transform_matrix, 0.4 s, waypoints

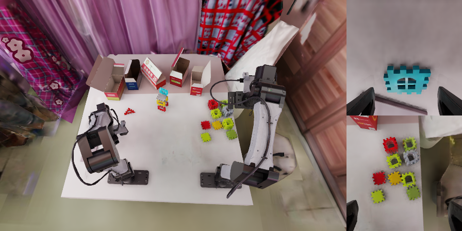R 278 -272 294, 44 1 -90, 2 -100 0, 98. L 171 357 30, -17 23 -96, -80 -61 0, 69. Camera -140 3 944, 47 1 -88, 4 -100 0
right matrix: 0.896 0.016 0.445 0.278 0.015 -1.000 0.006 -0.272 0.445 0.001 -0.896 0.294; gripper: 0.098
left matrix: 0.581 -0.796 -0.169 0.171 -0.763 -0.605 0.226 0.357 -0.282 -0.002 -0.960 0.030; gripper: 0.069

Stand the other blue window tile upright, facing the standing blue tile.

right matrix: 0.895 0.016 0.445 0.278 0.015 -1.000 0.006 -0.272 0.445 0.001 -0.896 0.294
left matrix: 0.579 -0.794 -0.186 0.165 -0.761 -0.608 0.224 0.356 -0.291 0.011 -0.957 0.010; gripper: 0.070
